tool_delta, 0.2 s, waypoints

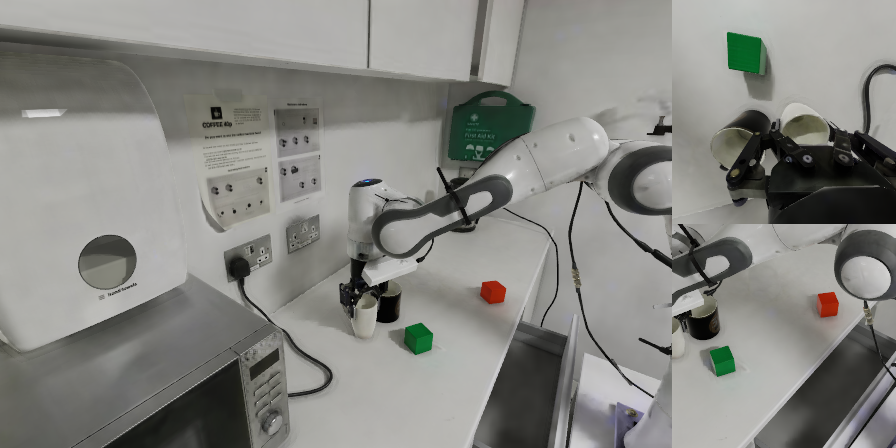R 67 510 705, 0 100 0, -85 0 -53, 71. Camera 585, 0 35 93, 100 1 0

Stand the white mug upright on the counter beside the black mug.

R500500500500500500460
